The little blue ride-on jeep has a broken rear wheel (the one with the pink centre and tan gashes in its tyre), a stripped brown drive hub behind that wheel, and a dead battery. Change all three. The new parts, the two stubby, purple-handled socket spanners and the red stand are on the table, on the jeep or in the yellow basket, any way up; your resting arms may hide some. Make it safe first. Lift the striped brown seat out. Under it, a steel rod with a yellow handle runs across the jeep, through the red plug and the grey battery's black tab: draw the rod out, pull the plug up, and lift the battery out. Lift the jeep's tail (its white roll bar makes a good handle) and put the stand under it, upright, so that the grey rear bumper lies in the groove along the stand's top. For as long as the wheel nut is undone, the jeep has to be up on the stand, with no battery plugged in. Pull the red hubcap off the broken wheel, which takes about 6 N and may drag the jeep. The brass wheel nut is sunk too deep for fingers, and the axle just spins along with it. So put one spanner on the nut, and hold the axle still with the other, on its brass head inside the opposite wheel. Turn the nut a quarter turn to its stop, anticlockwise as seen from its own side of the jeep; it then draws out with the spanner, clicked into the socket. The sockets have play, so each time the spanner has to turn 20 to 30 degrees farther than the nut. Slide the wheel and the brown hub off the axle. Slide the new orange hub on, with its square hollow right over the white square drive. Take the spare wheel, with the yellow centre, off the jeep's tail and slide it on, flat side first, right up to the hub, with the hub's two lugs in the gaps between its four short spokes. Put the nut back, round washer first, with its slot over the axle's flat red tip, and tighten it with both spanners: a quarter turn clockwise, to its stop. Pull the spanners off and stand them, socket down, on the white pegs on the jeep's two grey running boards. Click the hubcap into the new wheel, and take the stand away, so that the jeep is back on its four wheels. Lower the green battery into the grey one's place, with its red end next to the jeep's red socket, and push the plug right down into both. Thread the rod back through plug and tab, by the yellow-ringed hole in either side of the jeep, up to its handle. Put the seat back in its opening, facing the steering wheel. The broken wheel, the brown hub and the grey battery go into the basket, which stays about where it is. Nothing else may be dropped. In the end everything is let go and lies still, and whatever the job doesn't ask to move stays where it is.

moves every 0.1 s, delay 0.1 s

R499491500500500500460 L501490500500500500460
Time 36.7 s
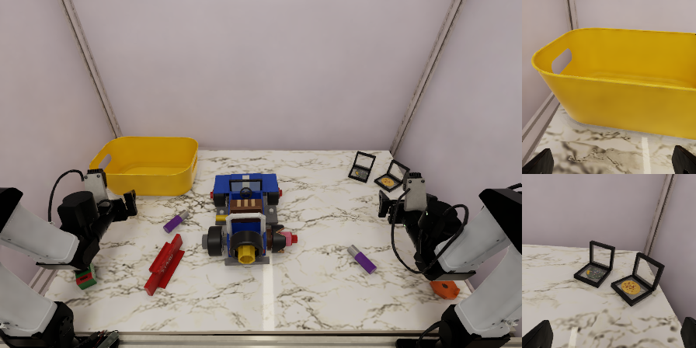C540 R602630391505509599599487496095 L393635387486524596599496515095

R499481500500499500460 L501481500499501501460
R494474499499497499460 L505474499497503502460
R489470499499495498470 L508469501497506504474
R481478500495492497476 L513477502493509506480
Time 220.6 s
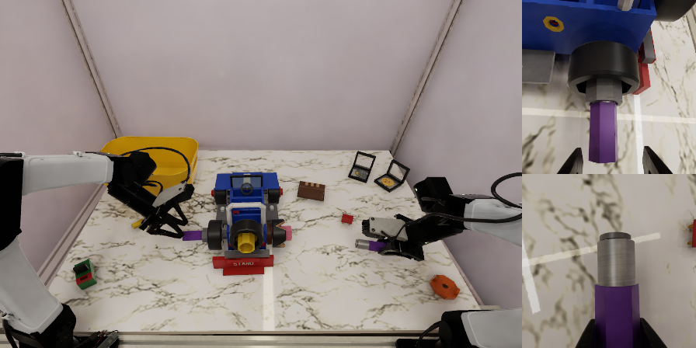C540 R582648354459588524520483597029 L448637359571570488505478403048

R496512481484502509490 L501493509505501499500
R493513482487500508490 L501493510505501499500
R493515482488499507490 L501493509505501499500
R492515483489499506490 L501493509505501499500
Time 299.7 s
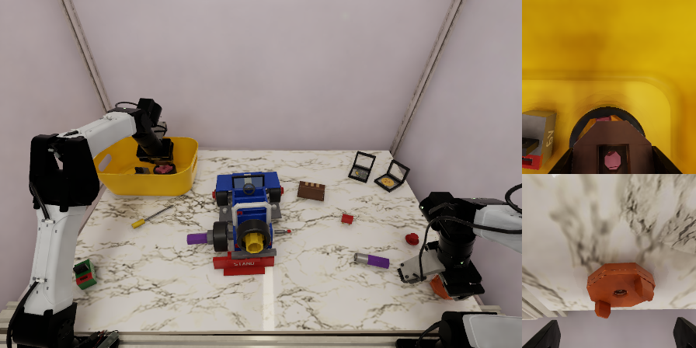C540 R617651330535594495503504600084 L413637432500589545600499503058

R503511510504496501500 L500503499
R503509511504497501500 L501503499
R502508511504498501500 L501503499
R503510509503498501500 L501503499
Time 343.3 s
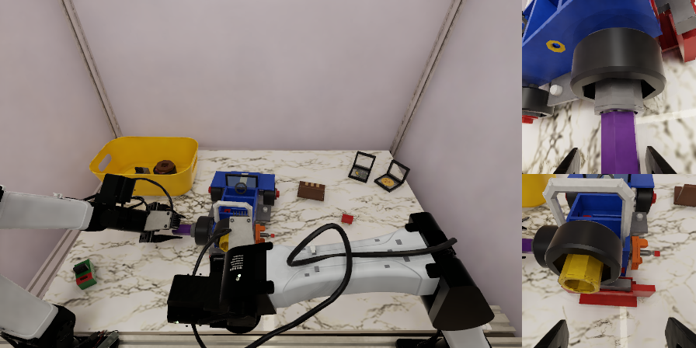C540 R492622331494558581600503506071 L444644366575560529495549413052

L500504497
L499503497
L499503497
L499503497
L499503497
L499503497
L499503497
L499503497
L500502498
hold
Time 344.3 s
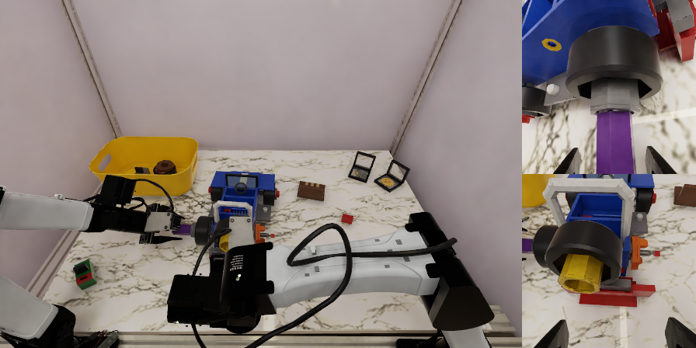C540 R492621331494558581600503506071 L444645365574560529495548413052

hold
hold
L500500500500500500460
L500500500500500500460
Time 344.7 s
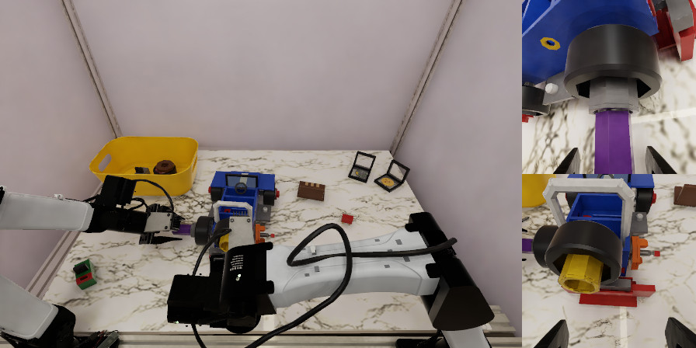C540 R492621331494558581600503506071 L444645365574560529495548413037

L500500500500500500463
L500500500500500500472
L500500500500500500472
L500500500500500500472
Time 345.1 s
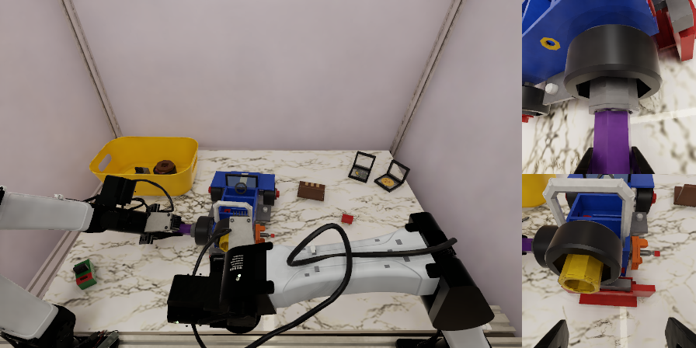C540 R492621331494558581600503506071 L444645365574560529495548412029

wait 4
L502500499497500502490
L504500498494499503490
L506500496491498503490
L508499495488498503490
L510500494487498503490
L511500493486498502490
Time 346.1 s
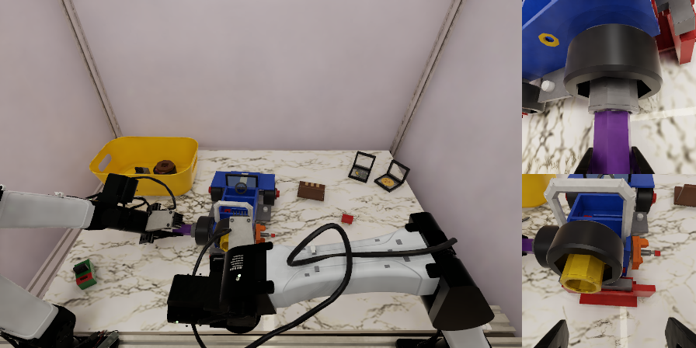C540 R492621331494558581600503506071 L444645365572564526497541409029

L512500492485498501490
L512500492484498500490
L513500492484498500490
L514500491484498500490
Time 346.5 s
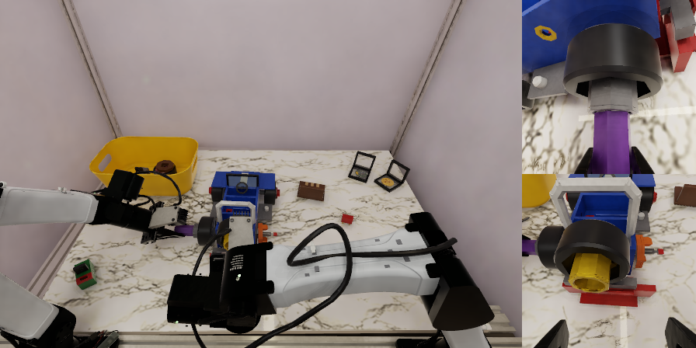C540 R492621331494558581600503506071 L446645364570567522500532405029

L514500491484498500490
L514499491484499499490
L513499491485499499490
L512499491487500499490
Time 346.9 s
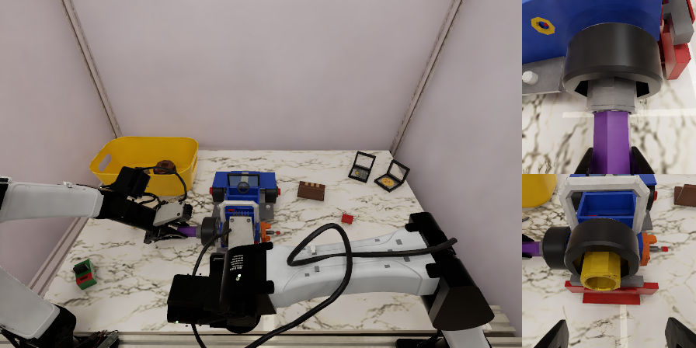C540 R492621331494558581600503506071 L448645363569570516504518402028

L511499492489500498490
L511499492491501498490
L510499493493502498490
L510499493494502498490
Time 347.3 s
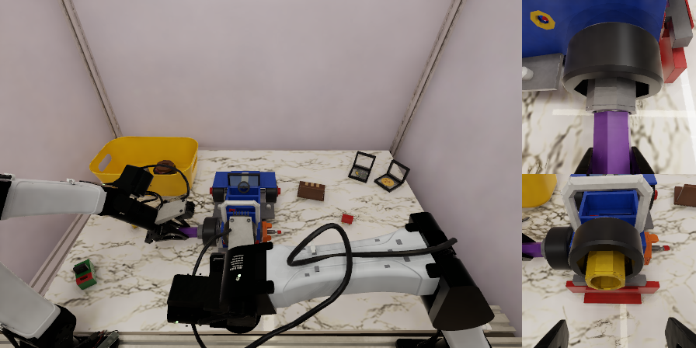C540 R492621331494558581600503506071 L448645362569571514506513401028

L509499494495503498490
L509499494495503498490
L509499494496503498490
L509499494496503498490
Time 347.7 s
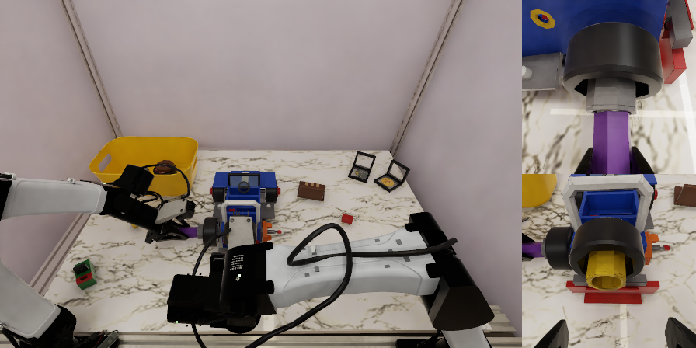C540 R492621331494558581600503506071 L448645362569572513506512401028

L509499494496503498490
L509499494496503498490
L509499494496503498490
L509499494496503498490
L509499494496503498490
L509499494496503498490
L509499494496503498490
R498503507500501499495 L508499495500503498490
R496506513500502497495 L507499496503504498490
R494509519501503496500 L506499497506504498490
R493517521501502493500 L505499498509504498490
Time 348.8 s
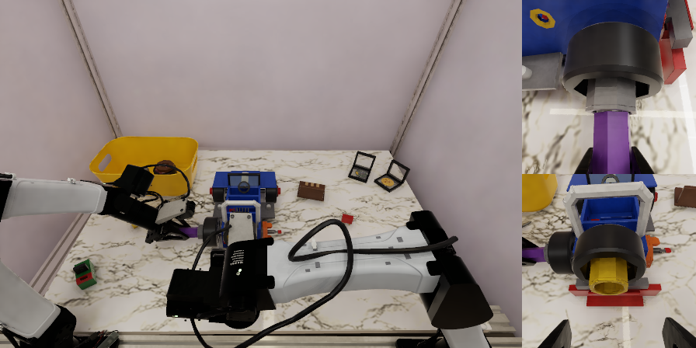C540 R491619333494558582600506504067 L449646362569571513506512401028

R495527519501501490500 L504499499511504499490
R496530516501500489500 L504498499512504499490
R497524510501499491500 L504498499510504500490
R496520509501499494500 L503498499510504500490
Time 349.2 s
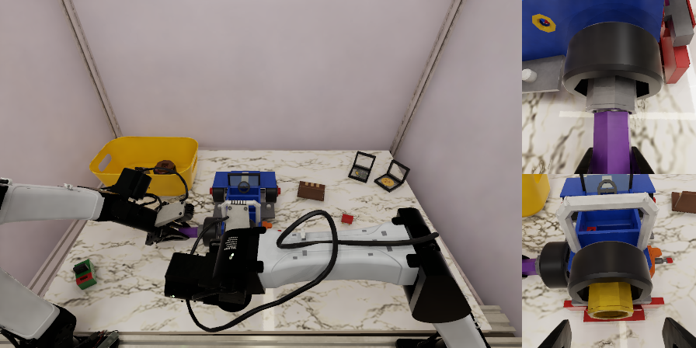C540 R490622339499557582600500501067 L449646362570569519506520402028

R495517508501499496500 L503498500509504501490
R495519508500499496500 L502498500509504501490
R496521509500499496500 L502498500508504501490
R497523509500499496500 L502498500507504501490
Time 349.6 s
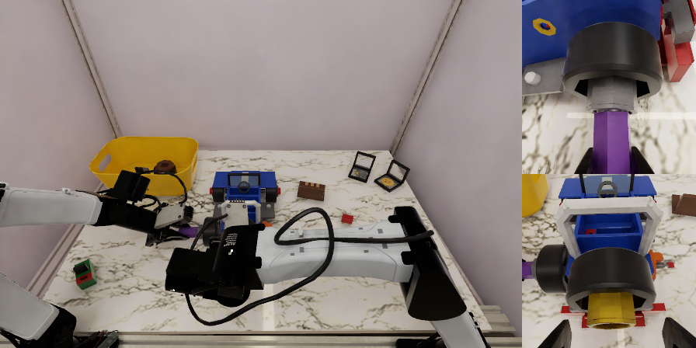C540 R490622341499557582600500501067 L449646362570568521506525403028

R497523507500499496500 L502498500506503501490
R498524505500499495500 L502498499505503501490
R499523503500499495500 L502498499505503501490
R499523502500499495500 L502498499504503501490
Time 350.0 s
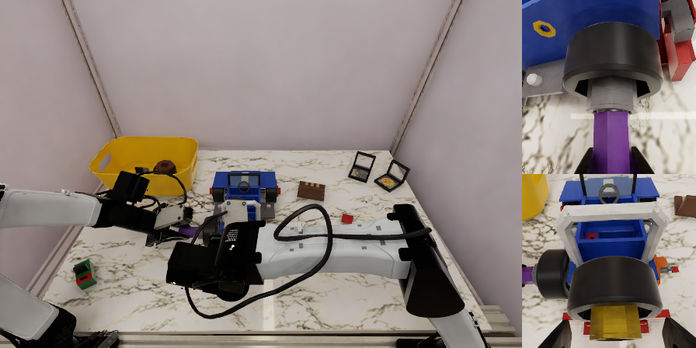C540 R489623343498557582600502501067 L449646362570567523505527404028

R500523502500499494500 L502498499504503501490
R500522502500499494500 L502498499504503501490
R501522502500500494500 L502498499504503501490
R501522501500500495500 L502498499504503501490
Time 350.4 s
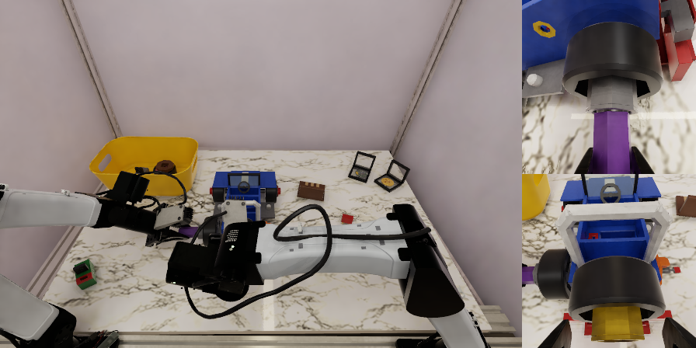C540 R489623343498557582600501502067 L449646362570567523505527404028

R501522501500500495500 L502498499503503501490
R501521501500500495500 L502498499503502501490
R501522501500500495500 L502498499503502501490
R501522501500500495500 L502498499503502501490
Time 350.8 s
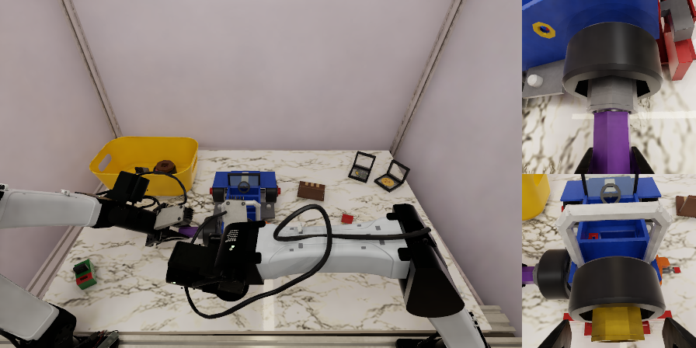C540 R489623343498557582600501502067 L449646363570567523504528404028

R501521501500500495500 L502498499502502501490
R501522501500500495500 L502498499502502500490
R501522501500500495500 L502498499
R501522501500500495500 L502498499
R500500500500500500500 L500500500500500500490
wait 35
R500503500
R500507500499500499500
R500510501499500498500
R500513501499500497500
R500513501499500497500
R500516501499499496500
R500519500498499496500
R500518500498499496500
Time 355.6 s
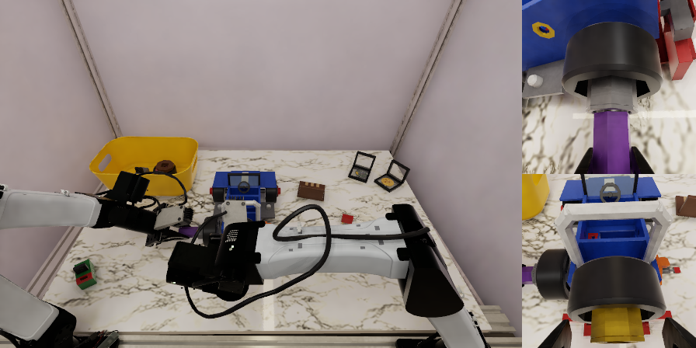C540 R489623343498556582600501502067 L449646363570568523504528404028

R500519500498500496500
R500520500498500496500
R500519500498500496500
R500516500498500497500
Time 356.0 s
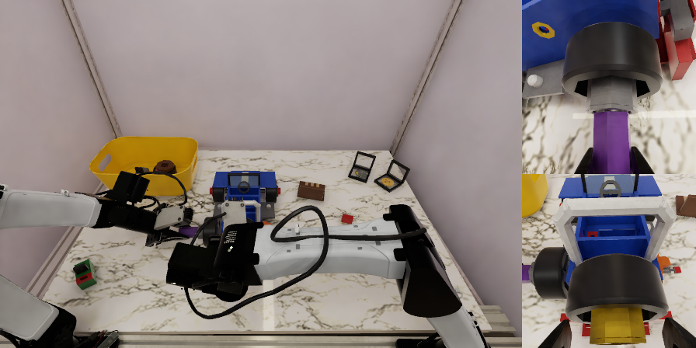C540 R489625343499557582600499502067 L449646363570568523504528404028

R500513500
R500513500
R500513500
R500513499
R500513499
R500513499
R500513499
R500513499
R500512499
R500510499
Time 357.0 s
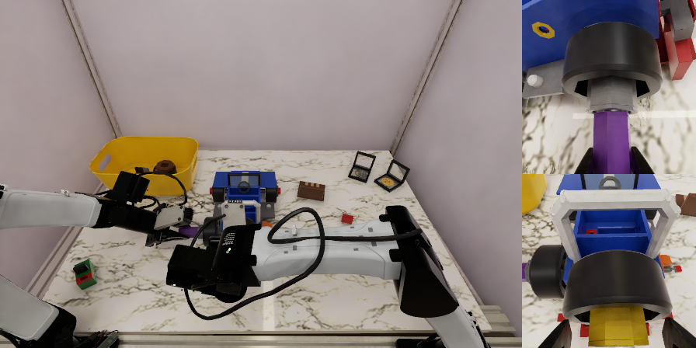C540 R489627343500557582600498502067 L449646362570568523504528404028

R500507499
R500504499
hold
hold
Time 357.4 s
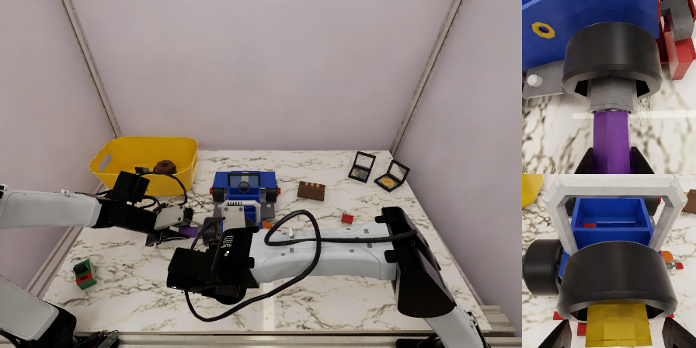C540 R489628343500558582600497502067 L449646362570568523504528404028

hold
hold
hold
R500499500501500500460
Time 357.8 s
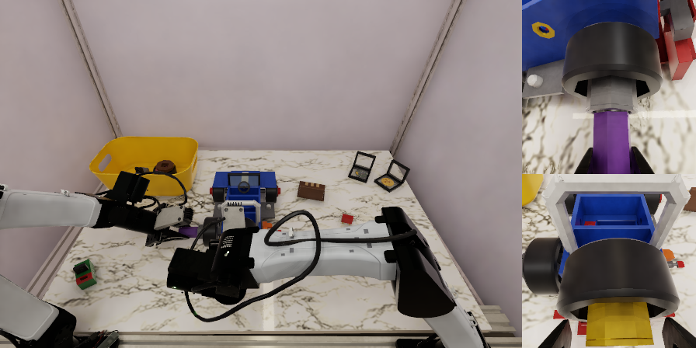C540 R489628343500558581600497502067 L449646362570568523504528404028

R500499500501500500460
R500499500501500500460
R500499501500500500462
R500499501500500500462
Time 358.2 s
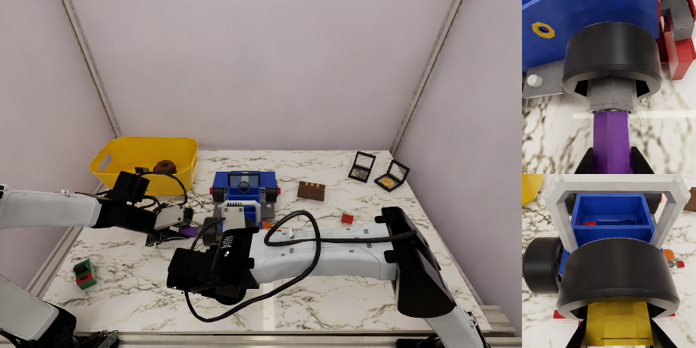C540 R489629343500558581600497502039 L449646362570568523504528404028

R500499501501500500462
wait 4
R500498494
R500497487
R500495480
R502493477
R502490473500499499490
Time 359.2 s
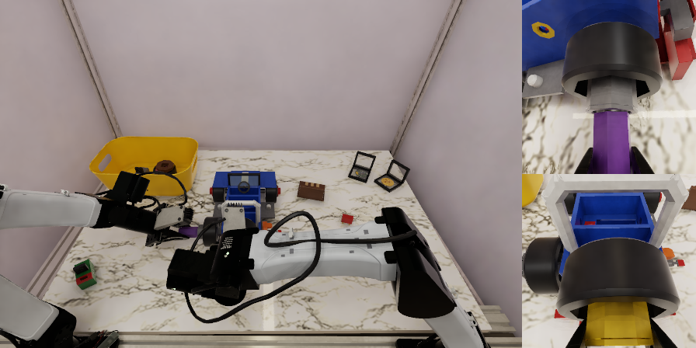C540 R489628341500558582600498501039 L449646362570568523504528404028

R502487472
R506485475496497497490
R510484478493496495490
R517483482488493493490
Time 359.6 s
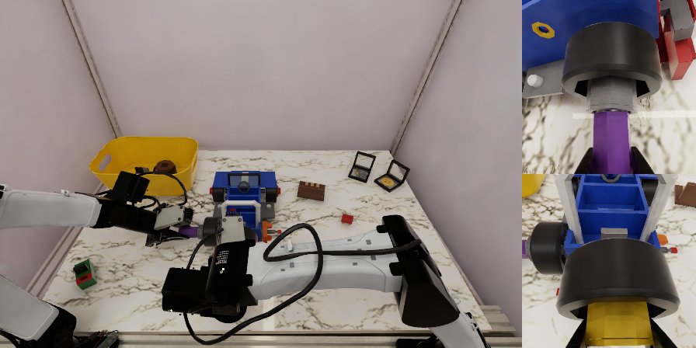C540 R490629335501560580600493504039 L449646362570568523504528404028

R522480485485489491490
R527476486482486490490
R531472489480483491490
R531473492479482492490
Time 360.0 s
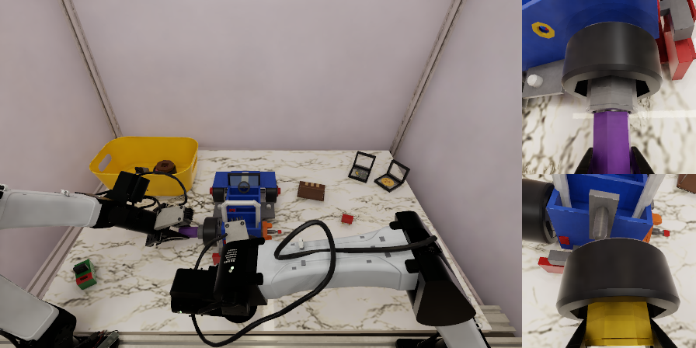C540 R496629330501572569597484516039 L449646362570568523504528404028

R533479496479482492490
R531484497478481493490
R529489496478479495490
R528491497477478498490
